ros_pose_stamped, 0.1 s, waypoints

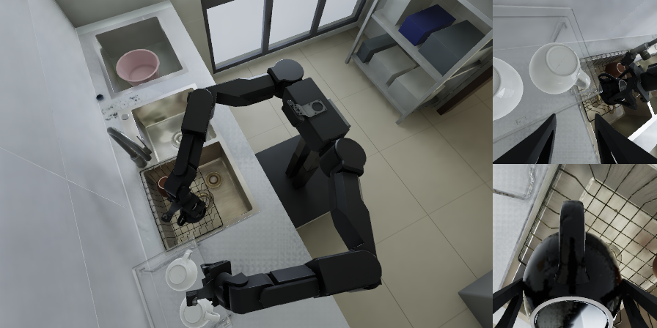R 670 75 263, 0 23 -97, 51 -84 -20, 99. L 682 327 436, 47 -52 -72, -32 -85 41, 40. Base. Camera 563 361 1221, -17 -35 -92, -90 44 0
right_pose: {position: {x: 0.6700, y: 0.0747, z: 0.2634}, orientation: {x: -0.958, y: -0.263, z: -0.029, w: 0.113}}
right_gripper: {position: 0.0986}
left_pose: {position: {x: 0.6820, y: 0.3272, z: 0.4364}, orientation: {x: 0.921, y: -0.098, z: 0.280, w: 0.251}}
left_gripper: {position: 0.0404}
base: {forward: 0.0000, left: 0.0000, turn_left: 0.000}

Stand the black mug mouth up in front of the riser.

right_pose: {position: {x: 0.6705, y: 0.0748, z: 0.3100}, orientation: {x: -0.940, y: -0.276, z: -0.064, w: 0.190}}
right_gripper: {position: 0.0593}
left_pose: {position: {x: 0.6591, y: 0.2968, z: 0.4502}, orientation: {x: 0.878, y: -0.140, z: 0.322, w: 0.327}}
left_gripper: {position: 0.0395}
